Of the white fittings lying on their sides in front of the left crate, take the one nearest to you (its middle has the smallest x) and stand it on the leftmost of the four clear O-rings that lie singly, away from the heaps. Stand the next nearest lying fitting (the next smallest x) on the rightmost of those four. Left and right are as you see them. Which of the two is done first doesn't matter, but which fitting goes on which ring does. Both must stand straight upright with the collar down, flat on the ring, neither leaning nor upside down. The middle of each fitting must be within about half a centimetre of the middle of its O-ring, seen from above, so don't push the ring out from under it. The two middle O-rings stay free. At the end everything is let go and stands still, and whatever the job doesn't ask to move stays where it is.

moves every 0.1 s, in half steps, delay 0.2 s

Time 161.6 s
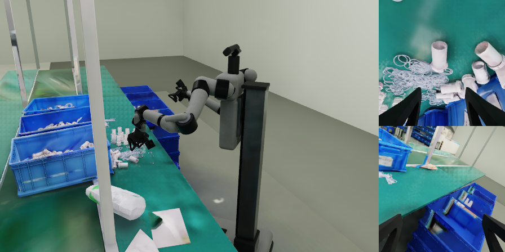C520 R470645826421501561555458572089e579666751 L426686670469592524438500422048e498626605

L501496502
L501496502
L499496503
L500496504
L500496504
L500498504
L500496504
L501524508
L504548514
L506538515
L501534513
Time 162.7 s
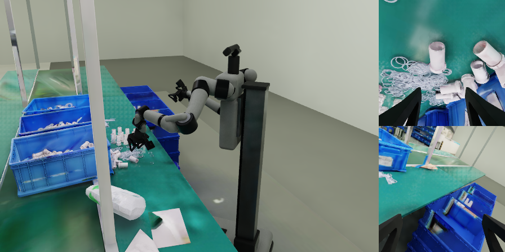C520 R470645826421501561555458572089e579666751 L426689670468592524437498422048e498626605

L489532509
L493534509
L496516510
L491508508
L489510509e489488505
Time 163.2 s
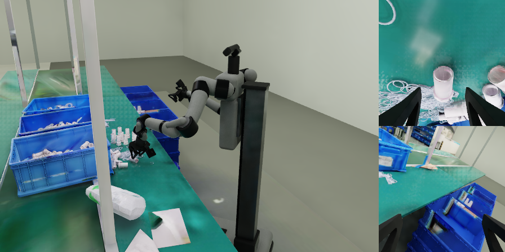C520 R470645826421501561555458572089e579666751 L427700671469592524437499422048e498631608

L494514507e489484505
L493506505
L488502503
L489506505
L494508507
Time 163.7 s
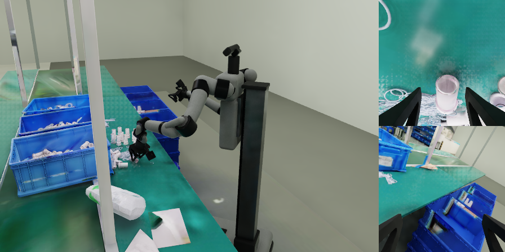C520 R470645826421501561555458572089e579666751 L426703673469592524437500422048e497630609

L497508508e490484502
L494500507e489480500
L494492502
L493492499
L496494500
